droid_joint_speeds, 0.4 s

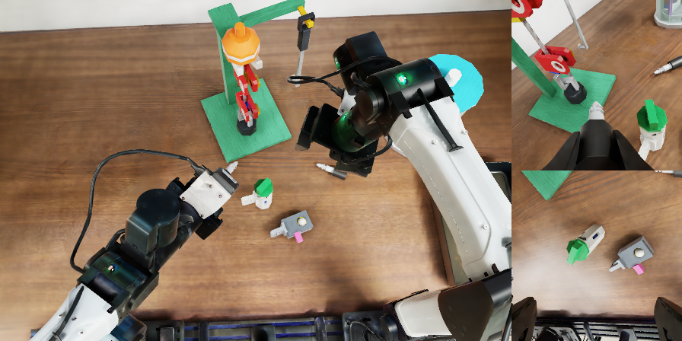R joints 18 89 88 -79 -17 41, 278 -106 235, 7 34 -94, -34 -88 -34, 77. L joints -36 47 25 -3 0 19, 253 66 201, 74 -52 -43, -66 -70 -28, 22. Camera -1 5 890, 36 0 -93, -4 -100 -1

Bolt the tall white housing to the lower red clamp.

[-0.15, 0.09, -0.05, -0.02, -0.25, -0.87, 0.19, 0.01, 0.00, 0.01, 0.00, 0.00, -0.01, 1.00]
